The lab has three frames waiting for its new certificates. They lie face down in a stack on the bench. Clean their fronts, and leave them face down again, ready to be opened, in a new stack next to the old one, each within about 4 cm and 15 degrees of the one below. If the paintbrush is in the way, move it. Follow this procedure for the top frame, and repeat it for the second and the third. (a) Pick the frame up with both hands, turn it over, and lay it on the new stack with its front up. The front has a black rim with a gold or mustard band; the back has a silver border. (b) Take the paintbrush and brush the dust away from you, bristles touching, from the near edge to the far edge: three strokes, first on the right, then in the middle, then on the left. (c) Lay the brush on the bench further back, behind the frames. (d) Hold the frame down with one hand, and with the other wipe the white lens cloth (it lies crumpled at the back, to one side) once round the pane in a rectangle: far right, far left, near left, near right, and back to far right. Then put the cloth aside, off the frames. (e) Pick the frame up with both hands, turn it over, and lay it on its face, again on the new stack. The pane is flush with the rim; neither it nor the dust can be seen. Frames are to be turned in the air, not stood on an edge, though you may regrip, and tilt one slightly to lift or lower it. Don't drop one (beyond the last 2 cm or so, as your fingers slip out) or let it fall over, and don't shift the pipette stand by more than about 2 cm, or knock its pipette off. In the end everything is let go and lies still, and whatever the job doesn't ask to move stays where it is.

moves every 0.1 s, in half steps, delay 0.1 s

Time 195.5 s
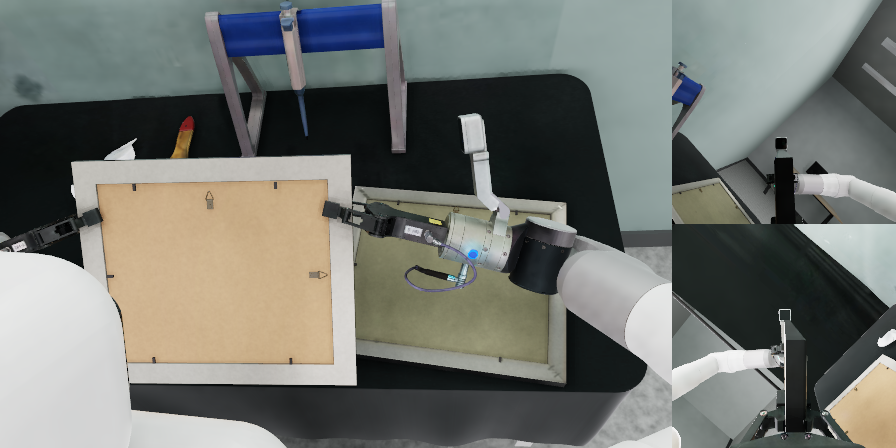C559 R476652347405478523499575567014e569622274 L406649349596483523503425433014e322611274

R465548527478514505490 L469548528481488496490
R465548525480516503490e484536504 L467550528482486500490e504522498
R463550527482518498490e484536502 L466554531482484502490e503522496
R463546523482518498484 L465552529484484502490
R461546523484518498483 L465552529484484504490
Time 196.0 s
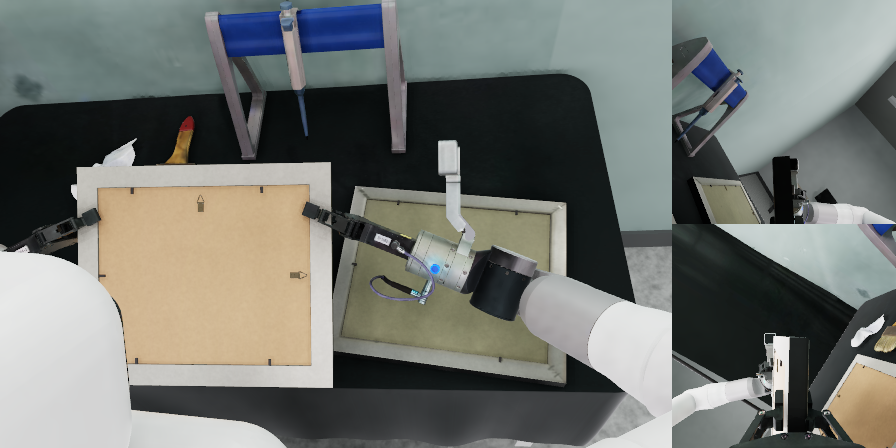C559 R468665354410483541507585552017e566630276 L397661356592487538509415448016e323615275

R459546524483518496483 L464554533485484506490
R460546521483516494490 L465556529485486508490
R460546519485516492490 L465556529487486510490
R458548520485518492490 L465558529487486510490
R460544517487516492479 L467552526489488509490
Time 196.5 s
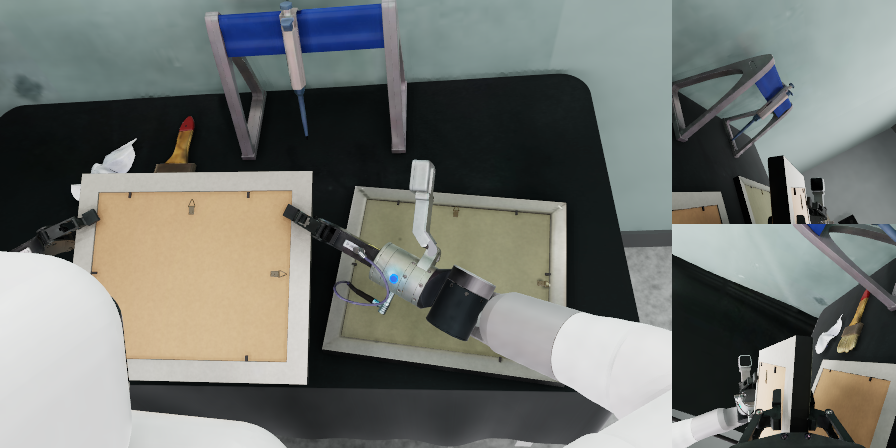C559 R459677362418496557521591536022e561635279 L388674364586498551521410461020e324618276

R460544515487514492478 L467552524489490509490
R458546518487514492478 L465556527487488510490
R463536513491512493490 L475546521491490509490
R464538515491512491490e469530510 L477544521491492509478
R460546517489512489490e463534513 L471552524489492509478
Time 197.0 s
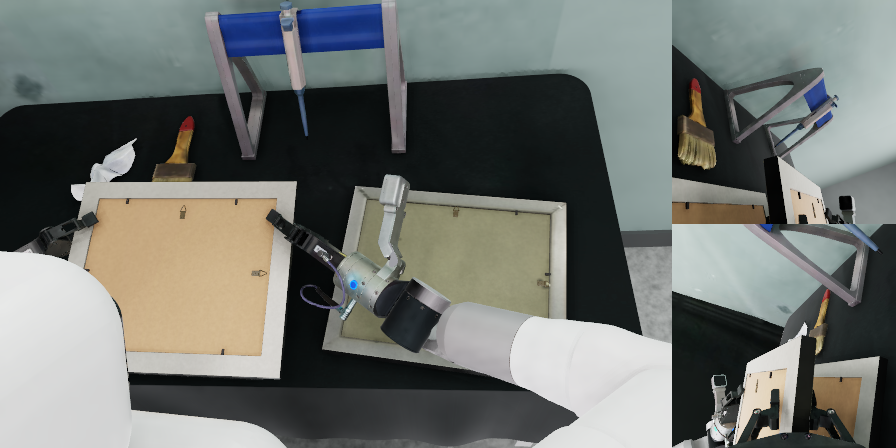C559 R451689367428510568533592522025e555641283 L379687371580511560532409473024e325622278

R469526510494508497474 L482536516495496507477
R469526512494508497474 L482534518495496505490
R464536519491510493474 L477546523491494507490
R458542520489512491490 L471554526491492509490
R460542519491512491490 L475552523491494507490
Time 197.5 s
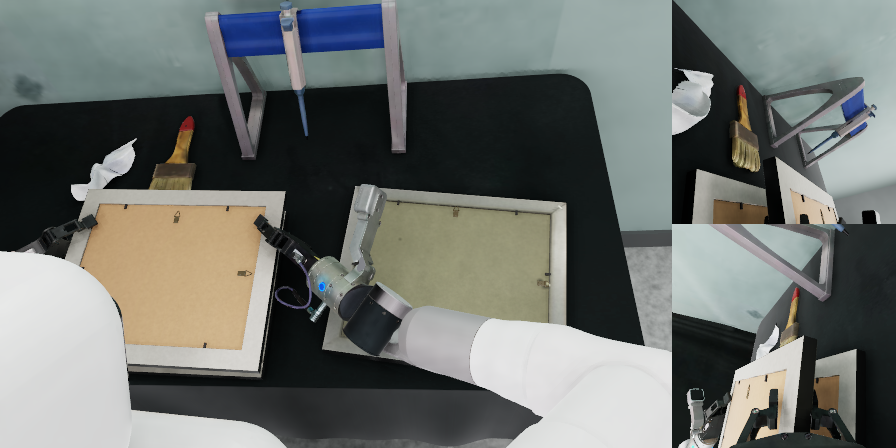C559 R444700371436521574542590510028e547647286 L371698377574521564540410483026e327626280

R473522512496506497490 L489532511495498505490
R480504503492502487514 L506514501494500517514e493492489
R483498496487502476509 L518508496492500529512e479468477
R481494496492500473514 L512504496498500531516
R492506499498498470508 L504506501504500530509
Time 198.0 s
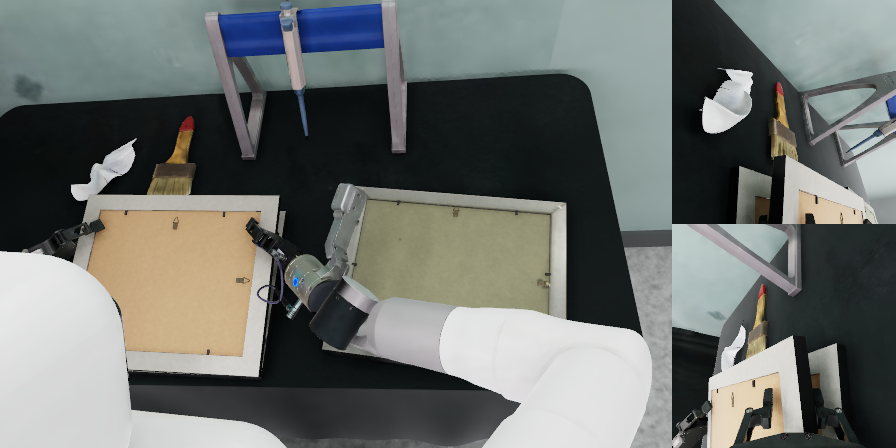C559 R441706373446538575556583498039e541647291 L369706378566538564556417492039e327626280

R500510498500498468505 L494508503503502520506
R506506501500500470500e488486520 L486502502502502512500
R510498501500500484500e501494506 L478500503
R514496498 L478496505
R518494502 L478496505
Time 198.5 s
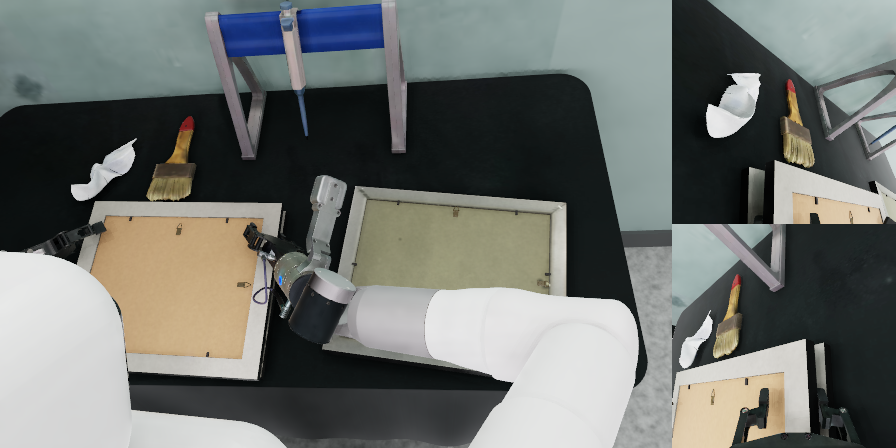C559 R442709372456551574573568497045e539643296 L367708379561546564566426491046e326623279

R518496502 L480498505
R512496500 L488496504
R512486500 L488488504
R516476500 L484478502
R512482502 L484482502
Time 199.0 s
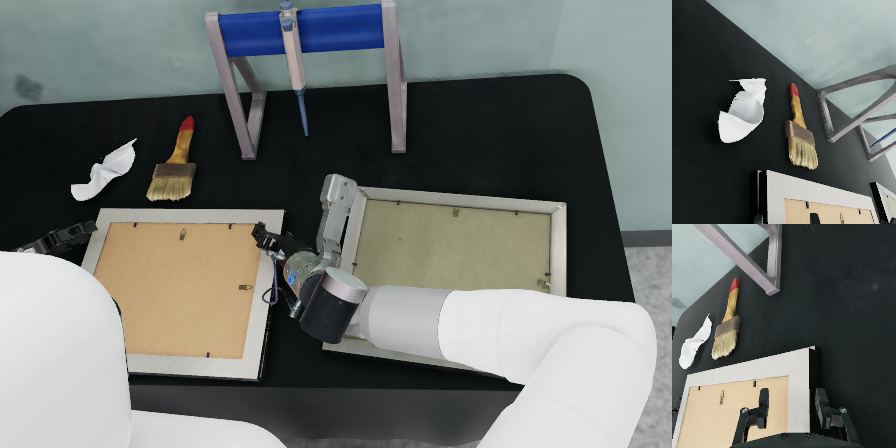C559 R446707372455551574573568497045e542642295 L363707379561547564566426491046e326622279

R506492503 L494490503
L500496502
hold
hold
hold
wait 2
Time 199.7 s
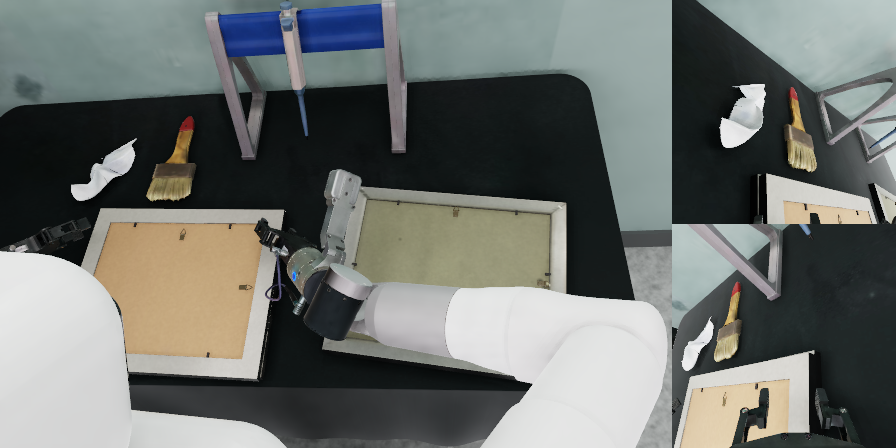C559 R447706372456551574573568497045e544641294 L362705379561546564566426490046e325621279

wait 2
R500494498509488493523 L502492500509512507523
R500488498518476486523 L504486498518524516523
R506488499520474481516 L504482501521526519516
R510488499520474481500 L506484499521526519500
R510488497520474481500 L510484499520528518500
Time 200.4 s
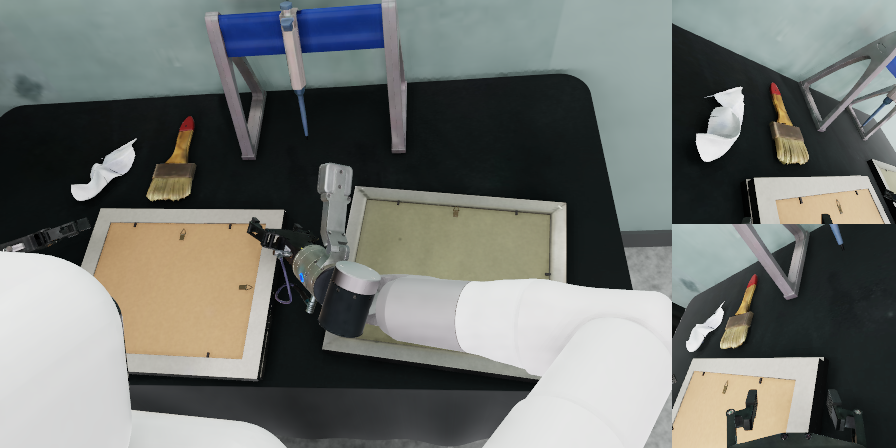C559 R447703372449546572578560517068e546637295 L363702379566546559571436470068e326621279

R514490496519474479500 L514486498518528518500
R515490494519472479500 L518486500518528518500
R518490496522472481500 L520484497520530518500
R522492495522474481500 L524486497520530518500
R525494493519474479500 L526486497518530518500
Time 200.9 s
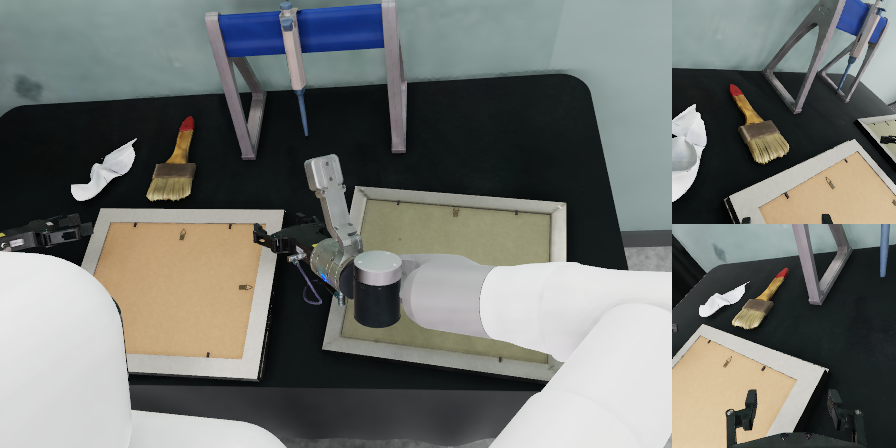C559 R450699370438542566578541547068e551630295 L367699378573548549568456441068e326620282

R528494494519474479500 L531486494518530516500
R528494494519474479500e521480489 L535484493520530516500
R531496492519476479500e523480487 L539488491518532516500
R535494493519476479500 L541488493518532516500
R535494491519474479500 L545488492518532516500
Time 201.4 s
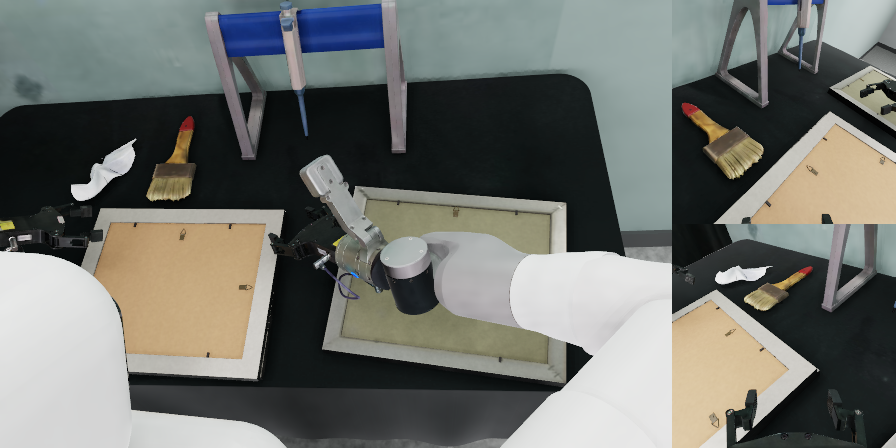C559 R456697368431543558569516570068e556623293 L374696376576553536554478419068e327620284

R537496491519474479500 L549488490518532514500
R541498493519476479500 L551488489518532514500
R543498492519476479500 L553490487518534514500
R545496490519476479500 L557490487518534514500
R547498490519476479500 L559492486516534514500
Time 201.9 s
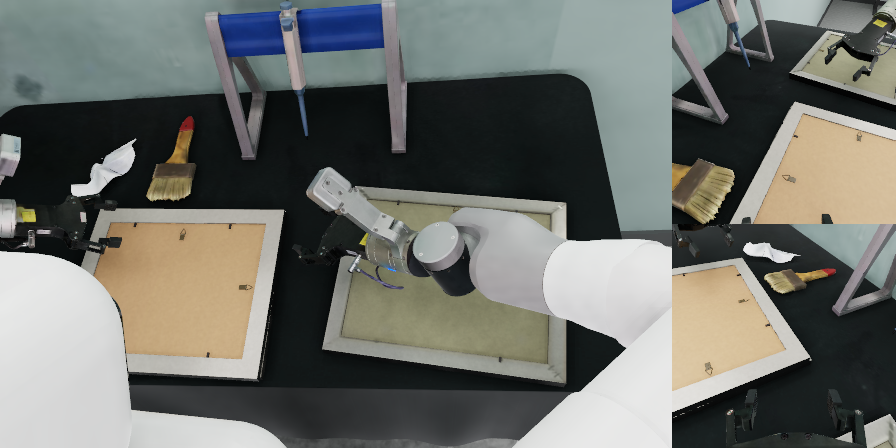C559 R465696365426546548550491586068e560616291 L385694373577560523529499404068e328619287

R551498489519476477500 L563492486518534514500
R553498489519476477500 L565492486518534514500
R553498489519476479500e519484475 L566494483516534514500
R555500487518476480500e519488473 L568494483518534512500
R557500489518476480500 L572494481518536512500
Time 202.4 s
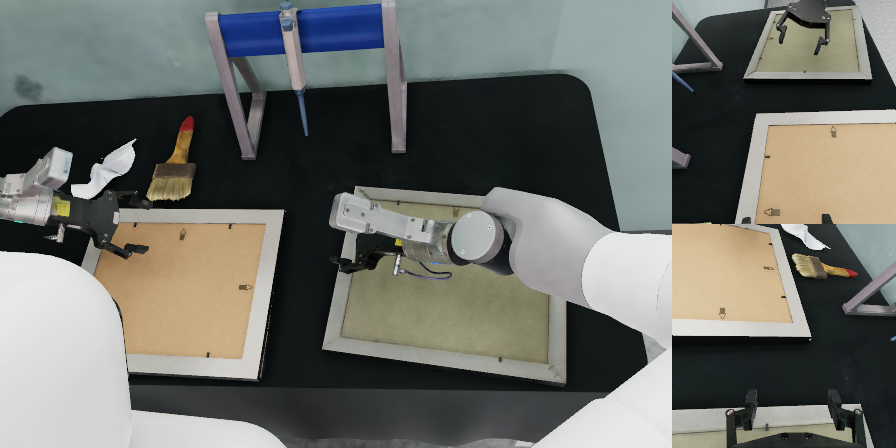C559 R476695360425553539525468591068e565611286 L400693369572569510499516401068e331619292

R559498488519476477500 L572496481516536512500
R563500486519476477500 L576496480516536512500e522516527
R562500484518476480500 L576498480518536512500e524516527
R564502484517476478500 L580498478517534510500
R564502484517476478500 L578500476515534510500
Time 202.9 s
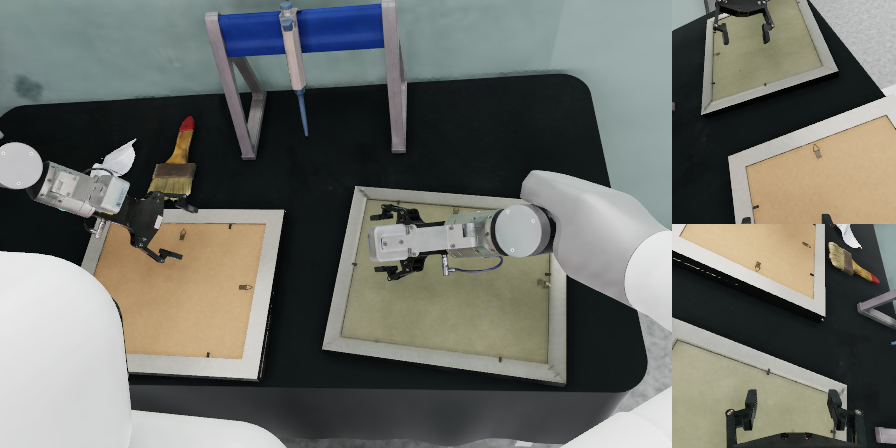C559 R491695356428562531495450587068e569606280 L417693365564576500466529410068e336622299

R539500493510486487500 L550500483509522505500
R543502492510486487500 L548500484509522505500
R554506483514478482500 L558506482513530510500
R545504490510488487500 L552500483509522505500
R545502490510488487500e509502477 L552502483511522505500
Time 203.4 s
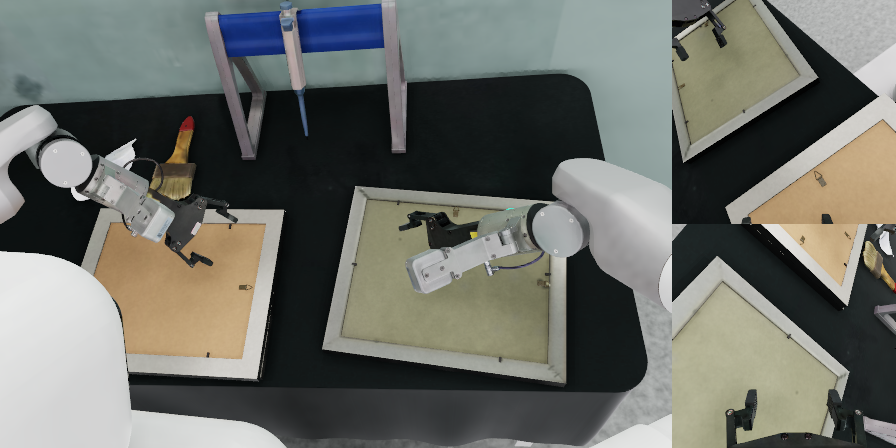C559 R503696352432568527473443577068e571604275 L431694361558581495445534424068e342623306

R554504483514478482500 L558508480515530508500
R541504489509486489500 L554502479509524505500
R545504490510486487500 L552502481509522507500
R558504484514478480500 L560508482515528508500
R543502492508488487500 L552504481511522505500
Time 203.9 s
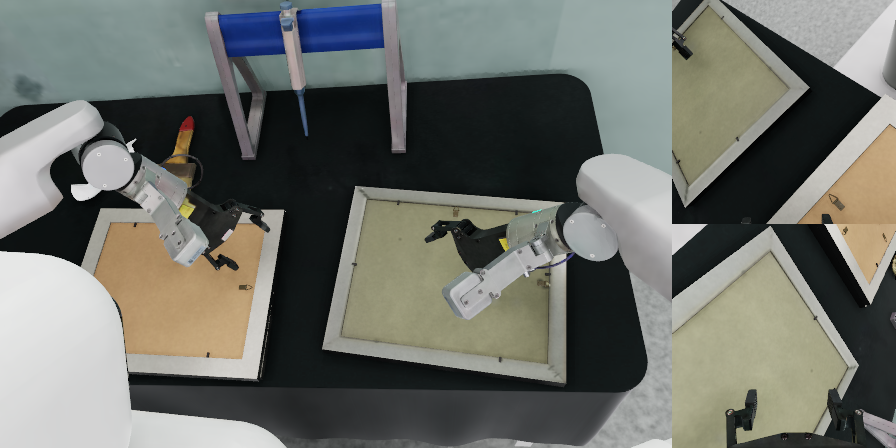C559 R514697348438575523453441565068e573603270 L442695358551586493428537441068e350624312

R543502492511486489500 L548506482511524505500
R560506482514476482500 L558510482515530508500
R547504490508488487500 L548506482509522505500e536490526
R543504492508488487500 L544506482511522505500e535486524
R556506485514476480500 L551510485517530506500
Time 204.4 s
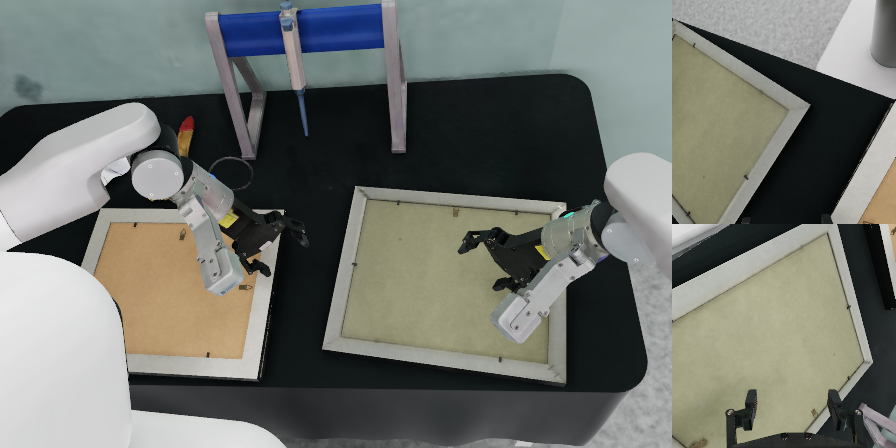C559 R526698345445581521436443551068e575602265 L455697354544589492416538461068e360624319

R568508481513474478500 L568512477519536506500
R566506483514474480500 L562514480519534506500
R561508486514474480500 L554514479519534506500
R551508489510478483500 L544514482519530506500
R533506492507484489500 L533512488512522502500
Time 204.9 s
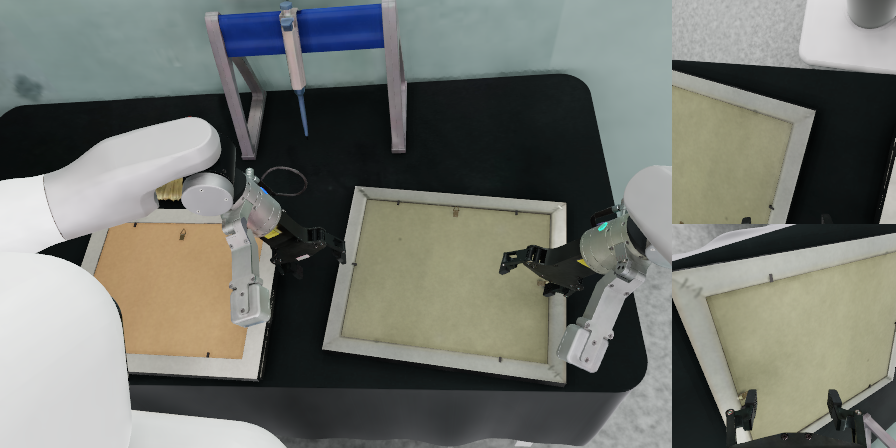C559 R541700340456588519416452526068e576602260 L468700351538593497407537494068e371623324

R528506494507486489500 L525510489510518503500
R527508492506484487500 L517510492512518502500
R521506493505486489500 L519510489512518500500
R515506494503488494500 L515508490508514501500
R510504497501492496500 L509506491504510501500
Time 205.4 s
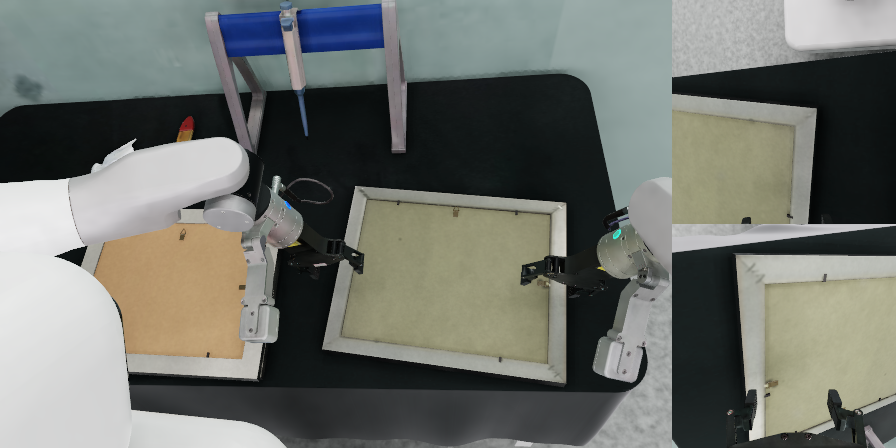C559 R548702339463591518409460512068e576602259 L474702350536593502407535512068e377623325

R510508497501492494500 L507506493508512501500
R512512496503486492500 L507510495510514501500
R509512495503484492500 L509510491510516501500
R509512495503484490500 L507510491512516500500
R504508498501490494500 L503506492506512501500
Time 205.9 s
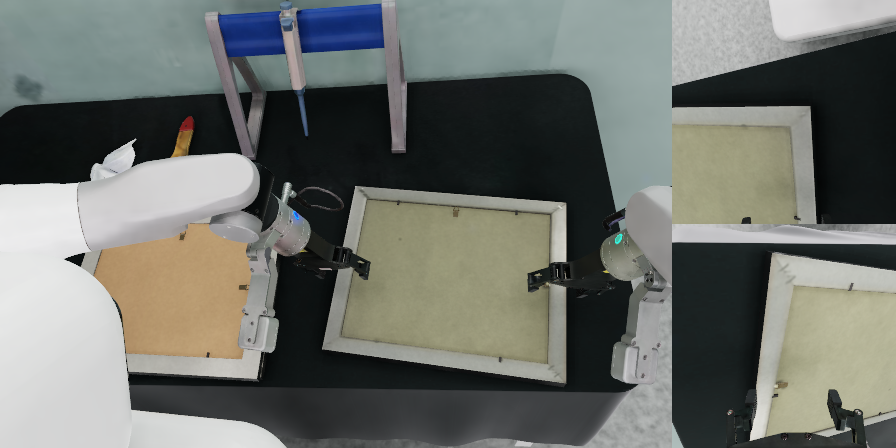C559 R551704338467593517406466500068e576602259 L475704350535593506409533525068e378623326

R496504499 L501504492
L501500496
L501502496
L501502494
L499502494
L499502496
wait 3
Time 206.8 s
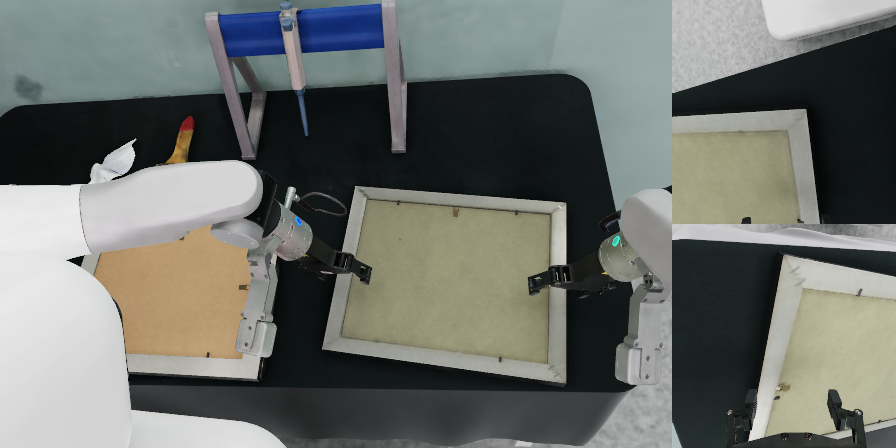C559 R551704338468593516405468497068e576602260 L476704349535593507410532529068e379623326

R497508494492502499500 L498510496492500503500
R493518491482502498500 L493520493483500508500
R493538493477502497500 L494540499481500511500
R497554494479502495500 L496558501481500511500
R501550494487500496500 L498552498489500507500
R503536496 L500534502
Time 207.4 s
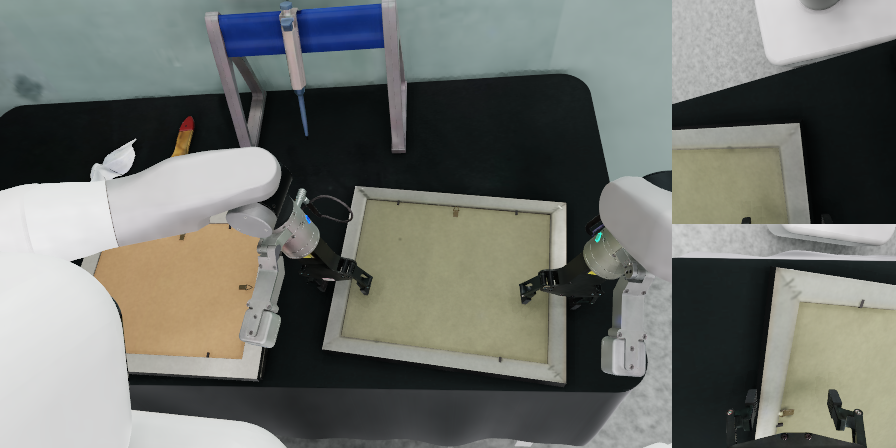C559 R549712337469595504405469503068e574603270 L475712347529595493408530526068e385625326

R490520499 L516518498
R472510502 L530512496
R466502504 L534504496
R466498504 L528500496
R468480500515498510500 L525482491512500486500
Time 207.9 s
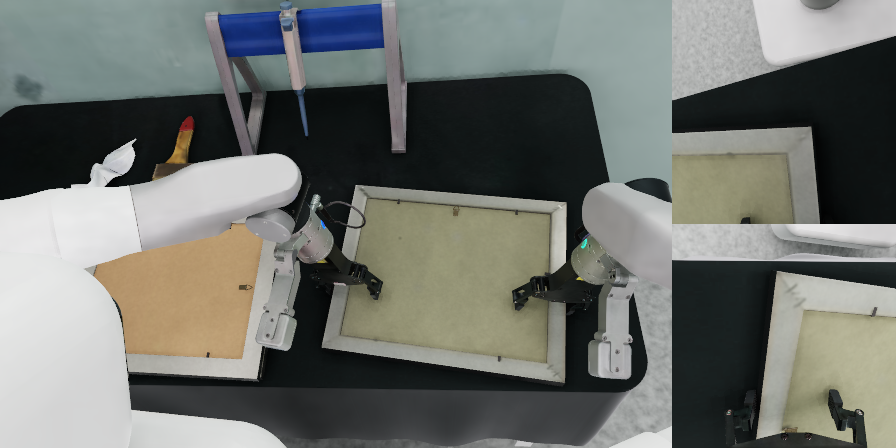C559 R548716337473596502404473505070e573604271 L478716348527596493407527526070e389627325

R467466496531496518500 L522466485523502475500
R469456492535496524500 L520456469526508468500
R467454492538494525500 L520456467526510468500
R468456488538492525500 L519458463526510468500
R468458484537490523500 L519458461526512468500
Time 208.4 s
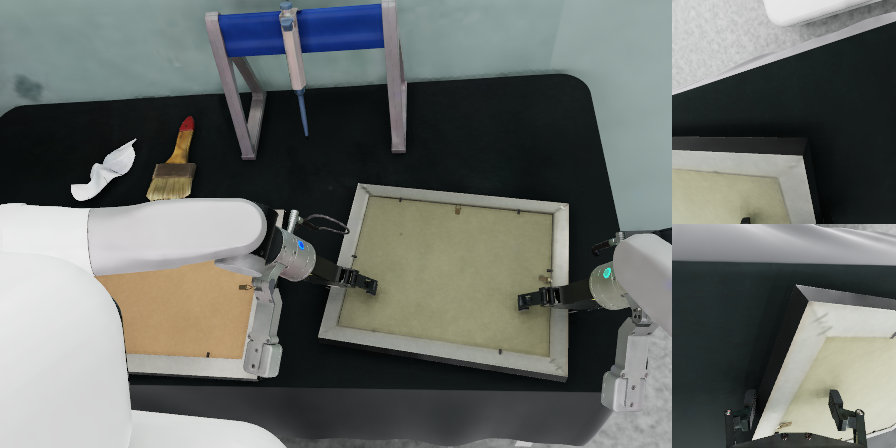C559 R548711335464589526407464493071e577604255 L478711347542589515413535535070e376627324

R467460482537488521500 L517462457526514468500
R467464478535488522500 L517464457526514468500
R467470476535486522500 L517468457526516470500
R467474476535484520500 L517470457527518472500
R469480476531486524500 L519474457522516469500e462524469
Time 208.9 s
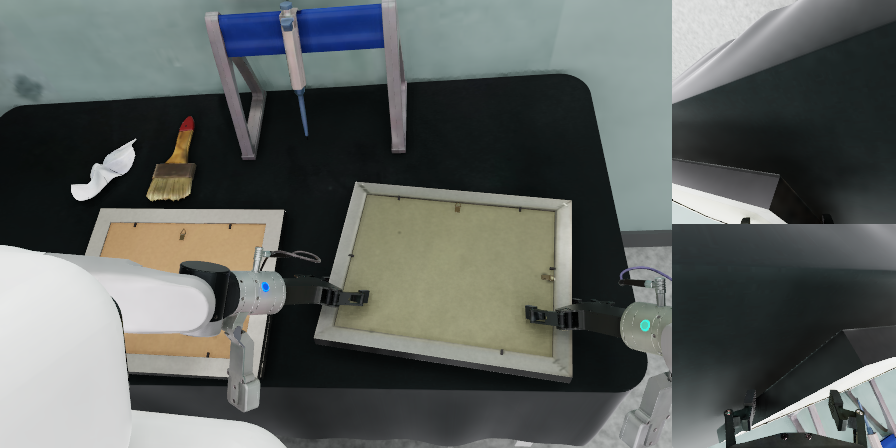C559 R548704331451571550413459473071e577604239 L476705344561572533425540553070e362629318

R473484477528488527500 L520474455518514465500e465528466
R473486479515492534500 L519474457503508459500
R474486483503496542500 L519472463490502457500
R474486489493498541500 L517472476483498460500
R475486493487500538500 L518470484477496465500
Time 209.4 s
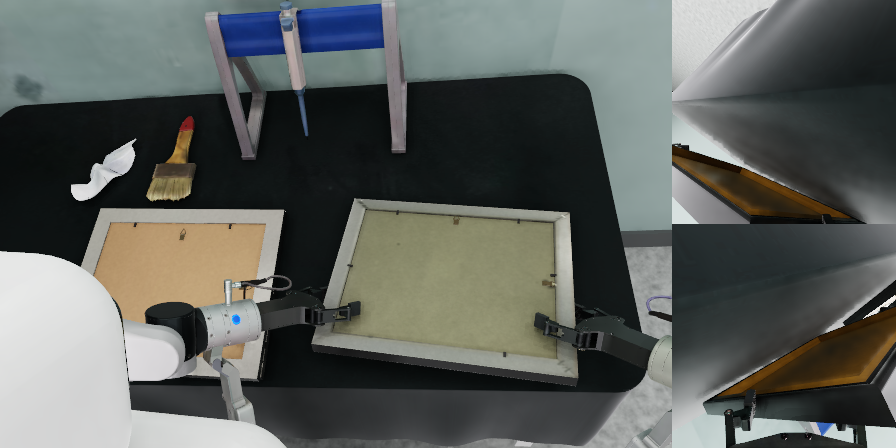C559 R549701327436548560425444466071e577605242 L475703338579550536439556556070e353634310

R473484497483504537500 L519468491476492467500
R474486499480506535500 L519468493474492469500
R474484503478506533500 L519470491470490474500
R474484505476506533500e501510504 L519472493469490478500
R477484507476510529500e499508496 L521472491469490480500
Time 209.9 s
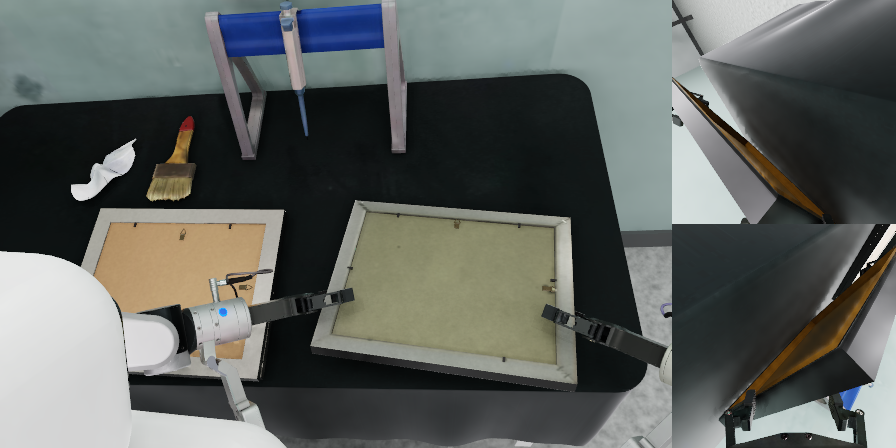C559 R549699327431541560441421486071e578606247 L474701340584542536447579531070e349637305

R479484507475512527500 L523472491469490480500
R500500500500500500500 L500500500500500500500
R500500500500500500500 L500500500500500500500
R496500501493504507500 L500504498485494496500
L504492503495496495500
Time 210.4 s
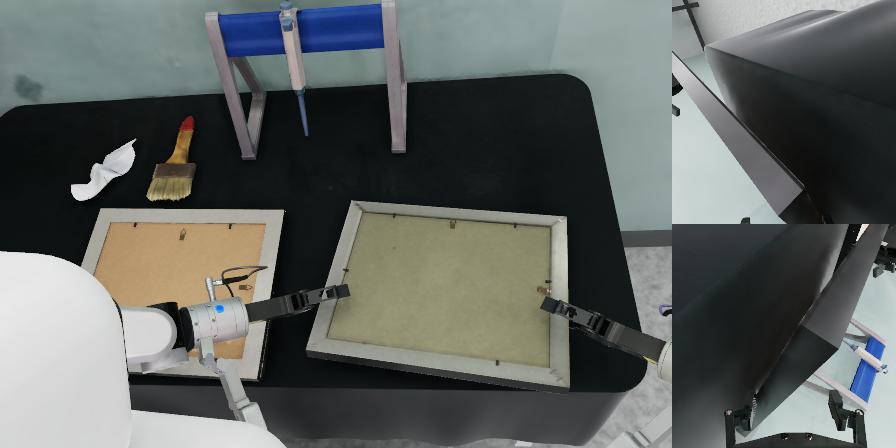C559 R548699327430540559449414499070e577607247 L472703341583544536448583518070e349637304

R496496502 L504494501
R496496502 L504494499
R496496501 L504494501
R498496500 L504494501
R498496502 L504494499
R498498502 L502496500
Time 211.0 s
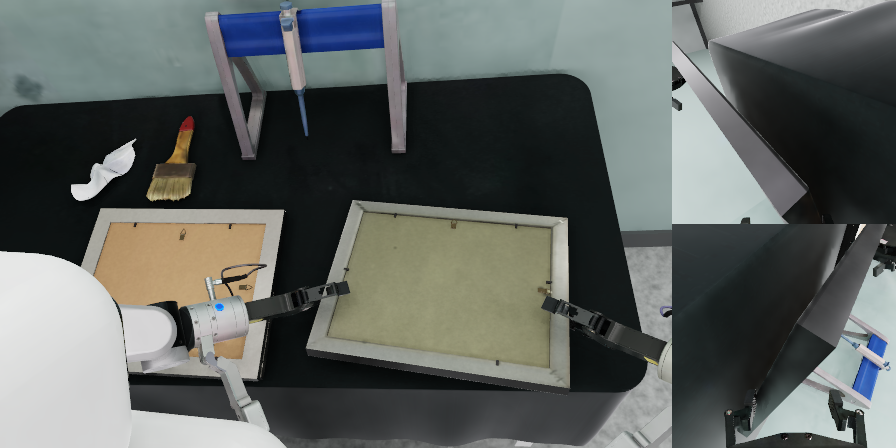C559 R549699327430540559450413500070e577607247 L472702341583543536449584517070e349638303

L502496498
L504496498
R499496506487504510500 L502490502485496492500
R499494510474510519500 L502484504472490484500
R500490516472514520500 L505478505468486484500
R498488516470516516500 L506480503464486489500
R500488512475514511500 L507484505469486494500
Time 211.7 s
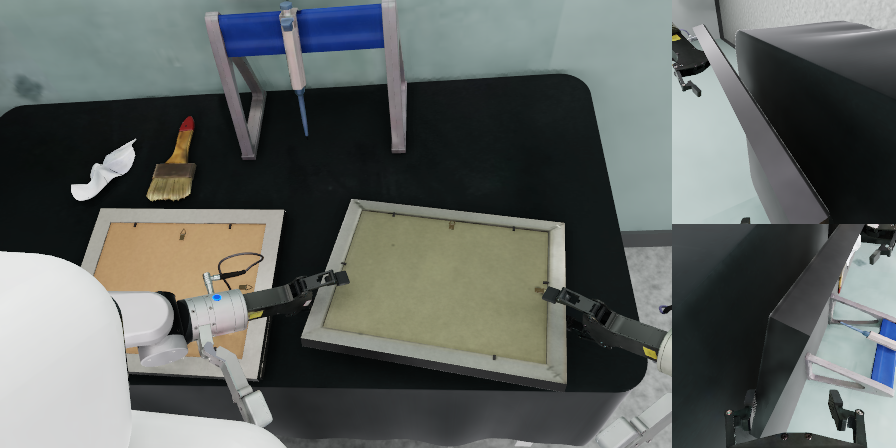C559 R548698329430543557462410520070e577606247 L474699342584542534457590496070e348638302

R499486508483512508500 L509484505473486495500
R497492504491508505500 L516490498486492498500
R494494503 L519492493
R490494499503502506460 L511496491499496494460
R488490498506506511460 L503494494500494486460
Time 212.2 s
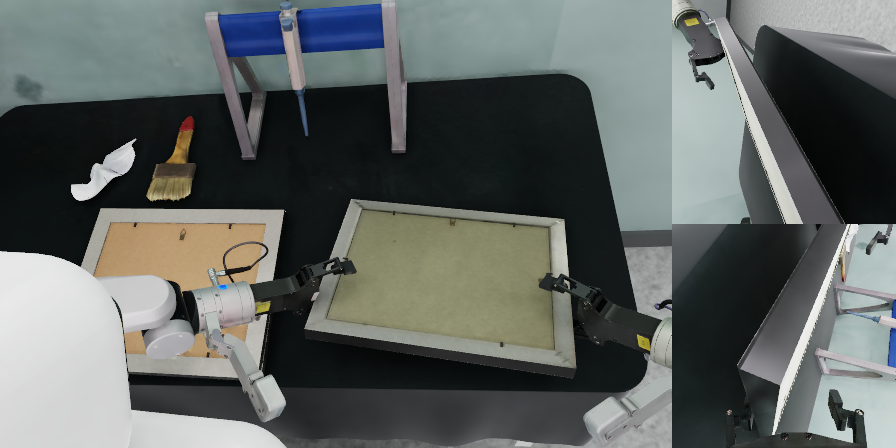C559 R547696331431544558470410532064e578605245 L477696342583544535461590480064e349639302

R481490492509508519460 L493492491501492480460
R472490489509508525460 L487490492503490475460
R470492488509506525471 L480488488503492473470
R474496485507504521474 L478488487503496475473
R478500487504502518476 L480492488502496482476
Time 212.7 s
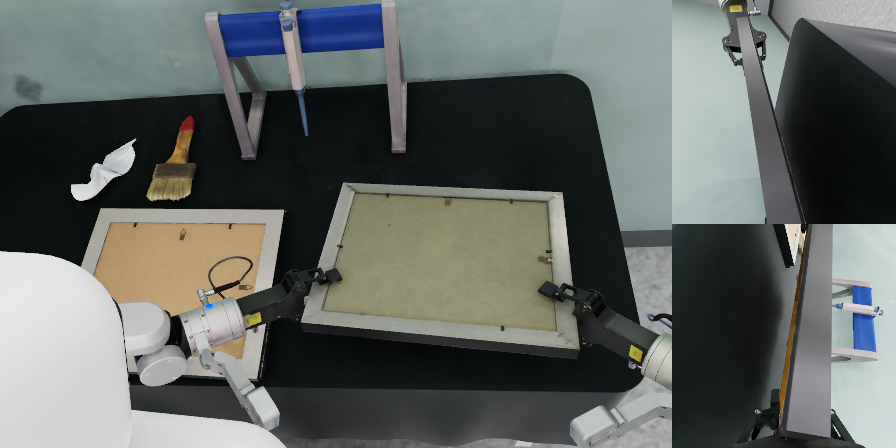C559 R543691330431525568489404524023e577607246 L474692341587525542482596480024e346642296

R482502488503500510478 L483498492503498490478
R487498492505500505479 L485498496503498494479
R489496493504502503479 L485496496503498496480
R489496493504502503490 L485496496501498496480
R489496495504502503490 L486496498503498496490
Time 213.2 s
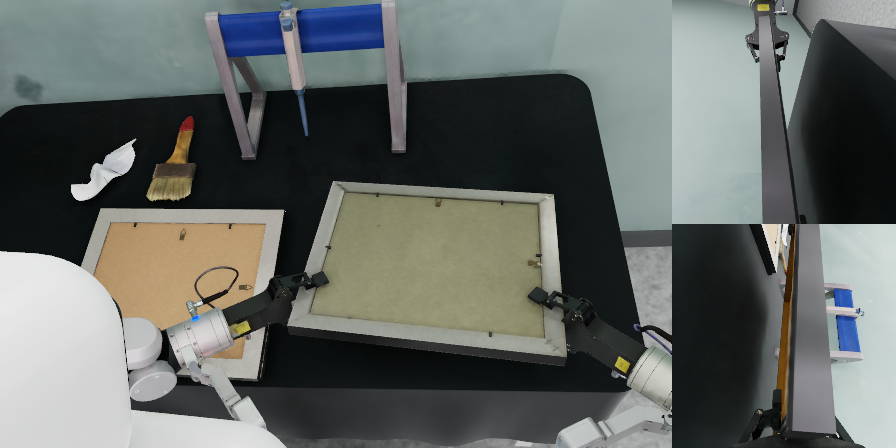C559 R539690329430516569497402520021e577608249 L470690339588515545492598482021e344643293

R491496495504502503490 L486496498
R496500497 L490500497
L494502499
hold
hold
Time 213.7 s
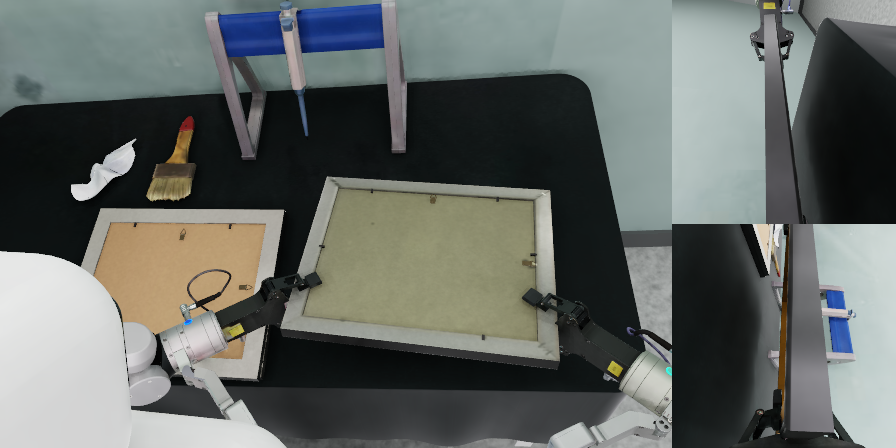C559 R537689328430513570500402517020e577608248 L468689339588513546494598484020e342641291

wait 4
R490488499488502504490 L484484504490504501490
R475476497479504509490 L473468508480506503490
R464456501476508515490 L462444517474508503490
R458450499472510518490 L456436520468508504490
R454444500472508516490 L452426520469508506490
R453442498470504516490 L452426518469508508490
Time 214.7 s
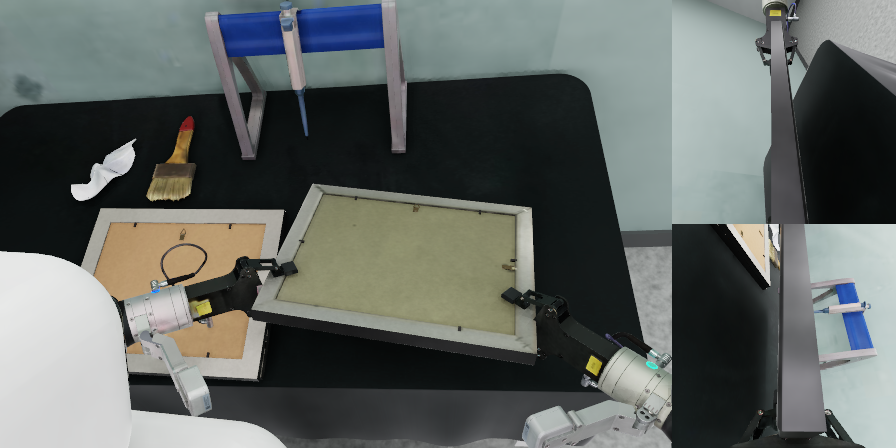C559 R529683326432522570511409540019e577603237 L460681340590527534488591460019e334630290

R453438498470502516490 L450424517469510508490
R453438498470500514490 L449426515469508508490
R453436498470498514490 L449426513469506508490
R453438496470496516490 L449430509467504506490
R455438496470492516490 L450432502466504504490
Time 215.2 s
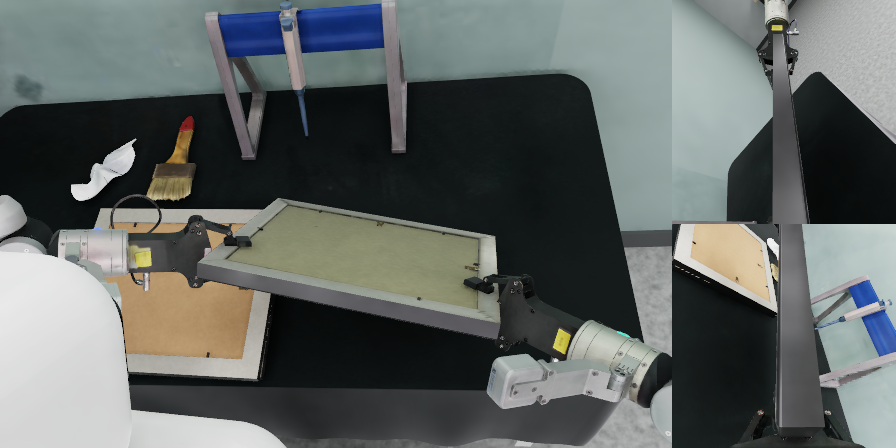C559 R516670325428534561523429566019e574598225 L448664341590542515478571434019e327616286

R457438496470490516490 L449436499466502502490
R459438497470488516490e501488510 L451438494464500499490
R461438497470486516490e504492518 L452442490464498499490
R466442498472486516490 L454446488465496496490
R467444498472484516490 L456446484465496492490
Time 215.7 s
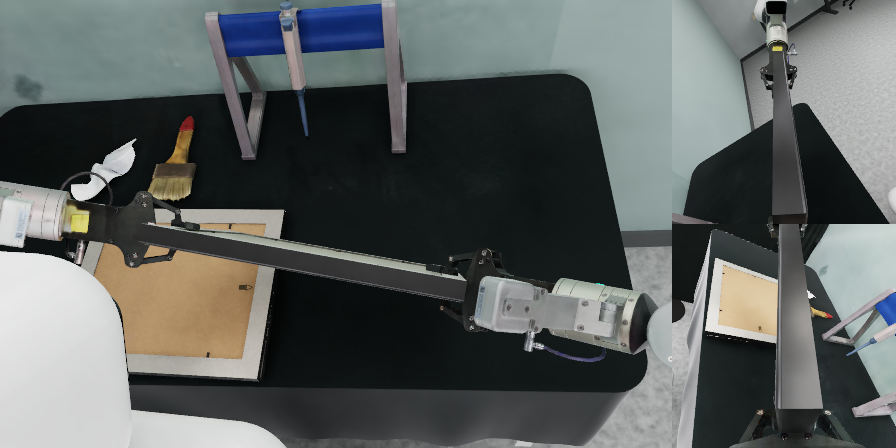C559 R505656323417538541524457587019e574597226 L437648337590544499477544413019e324609281

R470446500472484518490 L457450483464494491490
R472446504474484517490 L460454485464494491490
R474452505472486520490 L462458485464492489490
R474454505472486520490 L464460487466492486490
R479460507473488522490 L468464488466492486490
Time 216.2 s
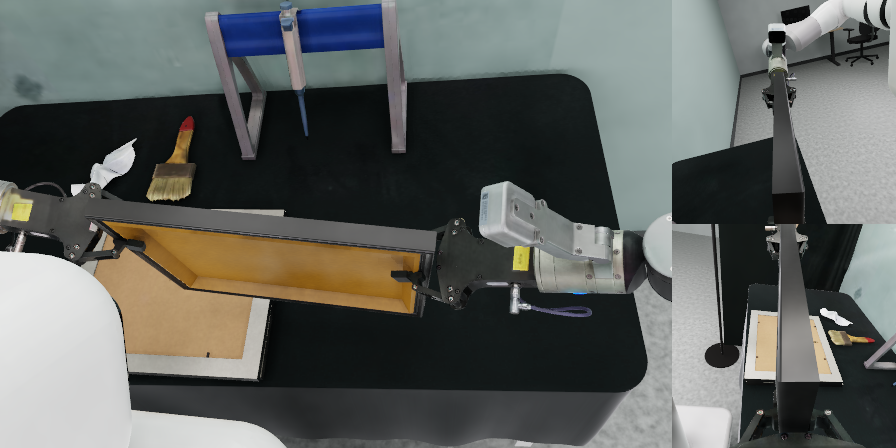C559 R496643322407530519516487598019e577600235 L427636332594532490485515402019e321605273

R481464509473488524490 L470468490464492487490
R481472511473490524490 L475474493466492484490
R483476512473492524490 L477476497466490484490
R483482512471494524490 L480482501466490484490
R484490514471496526490 L480484503468492484490
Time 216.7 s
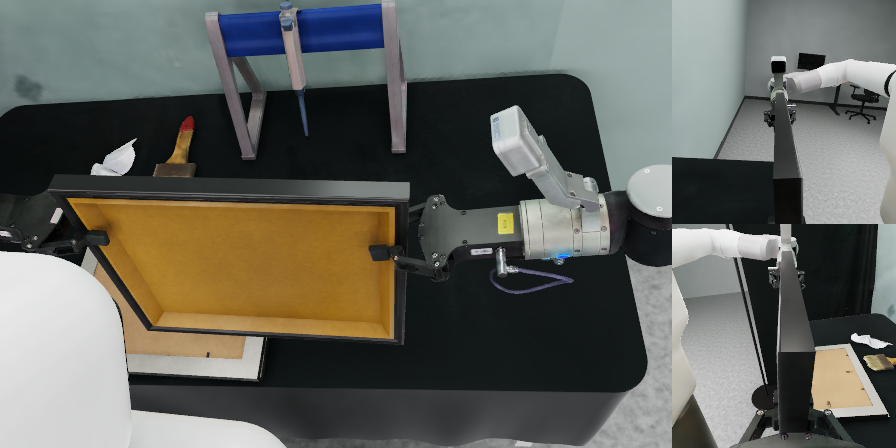C559 R491635324401512506507515599019e577605247 L421628330598516491493486401019e320602268

R484494518471500526490 L481492509468490484490
R486502518469502526490 L481494512468490484490
R484508520469502526490 L482502516468490484490
R483514522469504526490 L480506519468488484490
R479520527469506524490 L477516523468488484490
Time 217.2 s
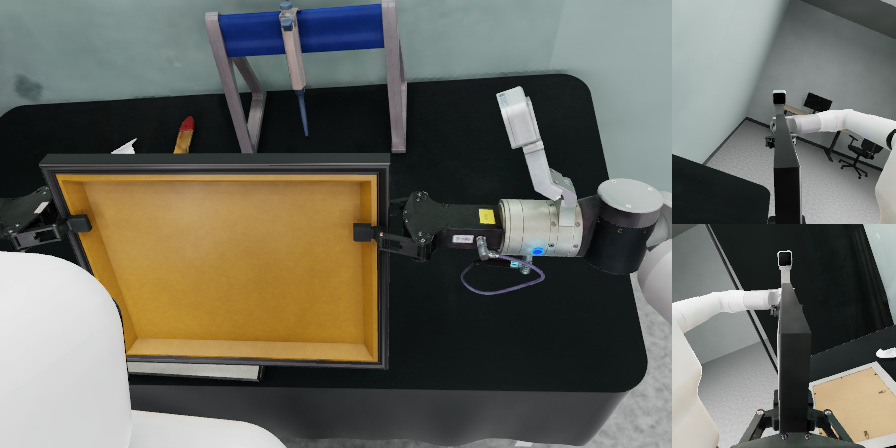C559 R487634329401490507502542591019e577610256 L417627334600501498499459409019e320602266

R475526527469508522490 L475522527468488484490
R472534532467510522490 L472532534468486484490
R470542534467510522490 L470540536468486484490
R466548533470510518490 L466548537470486484490
R464550533472510516490e481550523 L464552537472486486490
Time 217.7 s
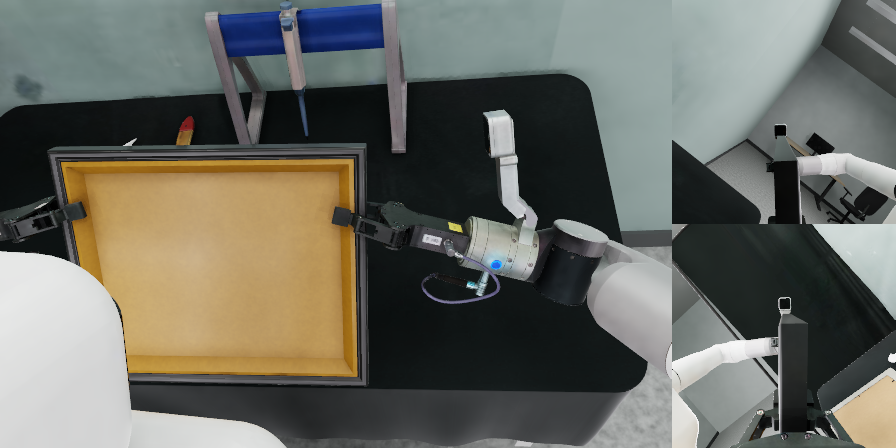C559 R480641338406474520498566575019e574618264 L409635342599490512503435424019e321603269

R471538524479508513490e484544514 L473540526479490491490
R473536526481512511490 L475542525481490492490
R468540530481514507490 L470548530481488492490
R463548529478512505490 L468556532479486495490
R463548527480514501490 L468556532482484498490
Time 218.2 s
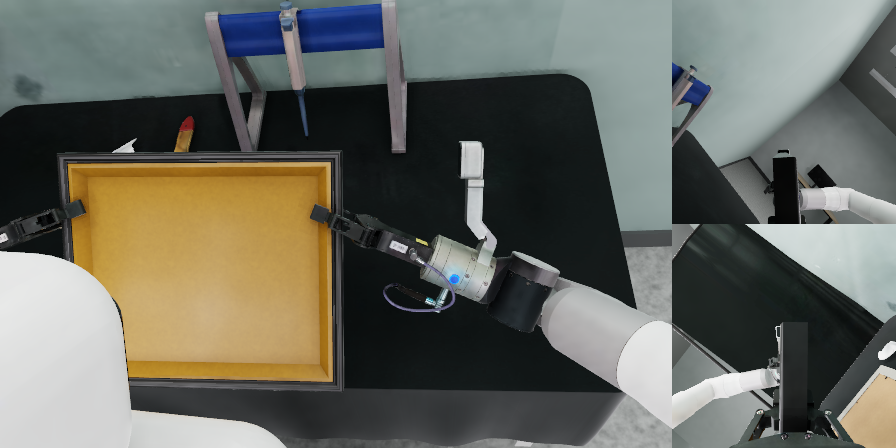C559 R473653346411472536499579561020e570627268 L401646350596486526505421438020e321607273

R463550529481516496490 L468558532482484500490
R461548527481516496479 L466560533482484500490
R474528514488508500478 L479538521488490502490
R473528512490508497477 L478540519490490503490e502516498
R467538522487512494490 L471552528489486506490e502520500
